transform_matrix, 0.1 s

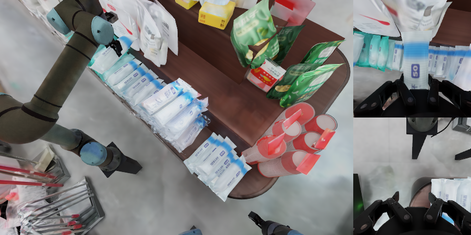R 352 -428 240, 0 0 -100, 0 100 0, 88. L 431 633 522, 0 -1 -100, 17 -99 1, 67. Camera 236 -54 1188, 22 29 -93, 71 -71 -5
right matrix: -1.000 -0.004 -0.004 0.352 -0.004 1.000 0.002 -0.428 0.004 0.002 -1.000 0.240; gripper: 0.088
left matrix: 0.985 0.171 -0.001 0.431 0.171 -0.985 -0.007 0.633 -0.002 0.007 -1.000 0.522; gripper: 0.067

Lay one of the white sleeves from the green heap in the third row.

left matrix: 0.989 0.148 0.001 0.364 0.148 -0.989 -0.006 0.535 0.000 0.006 -1.000 0.578; gripper: 0.027
